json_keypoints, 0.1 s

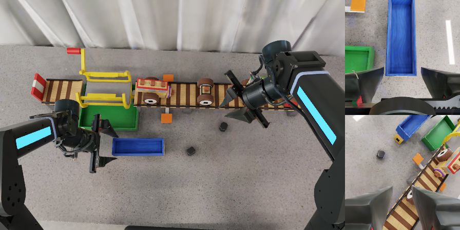R 386 -134 204, -4 57 -82, 71 59 38, 28. L 318 188 70, -1 -52 -86, -100 0 1, 66. Camera 150 3 845, 33 1 -94, -1 -100 -1
{"right": {"points": [390.4, -202.3, 302.6, 369.0, -148.5, 194.8, 403.1, -120.0, 212.9]}, "left": {"points": [319.2, 250.3, 172.7, 274.9, 188.3, 70.5, 361.2, 187.9, 69.7]}}

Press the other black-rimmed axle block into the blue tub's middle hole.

{"right": {"points": [403.3, -183.9, 306.1, 388.0, -145.9, 190.8, 416.5, -111.9, 208.0]}, "left": {"points": [321.4, 253.1, 178.1, 276.9, 191.3, 75.5, 364.3, 190.6, 75.3]}}
